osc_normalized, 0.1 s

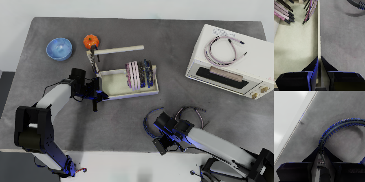R 153 -130 38, 10 6 -99, 81 58 12, 11. L 332 157 34, 8 -64 -77, -99 -14 1, 5. Camera 4 0 929, 38 1 -93, 1 -100 -1

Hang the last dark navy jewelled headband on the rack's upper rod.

[0.001, 0.001, 0.069, 0.000, 0.000, 0.000, 1.00, 0.000, 0.000, 0.000, 0.000, 0.000, 0.000, 1.00]
